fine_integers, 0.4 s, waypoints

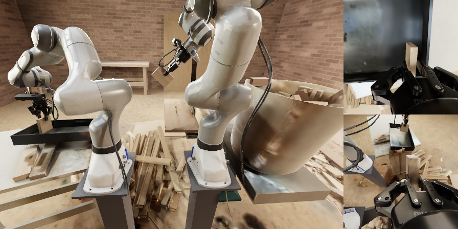R 368 -40 356, 0 70 -71, 100 0 -1, 24. L 394 772 39, -19 0 -98, -4 100 1, 34. Camera -531 2 533, 89 -8 -45, -8 -100 3
36800,-3988,35570,-17660,-17602,-7158,2396,39420,77203,3882,555,-29452,-72,3364

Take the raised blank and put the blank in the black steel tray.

36791,-3983,35555,-17656,-17612,-7151,18,39790,77292,5392,556,-29463,-84,3398
